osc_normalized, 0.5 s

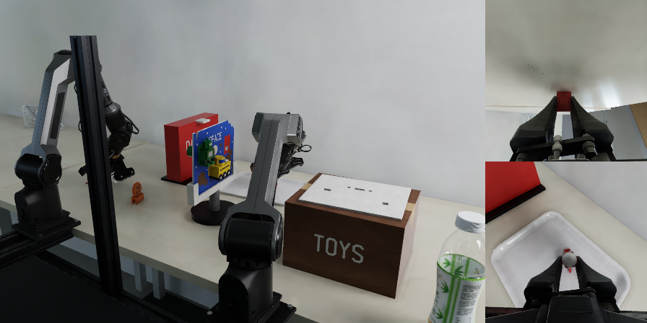R 563 -24 43, 41 51 -76, 78 -63 0, 27. L 277 474 23, -3 65 -76, -100 -6 -1, 24. Camera -507 -614 491, 79 52 -31, 55 -84 0

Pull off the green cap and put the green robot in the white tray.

[-0.006, -0.005, 0.012, 0.003, 0.000, 0.003, -0.29, -0.003, -0.020, 0.042, 0.007, -0.006, 0.011, 0.11]
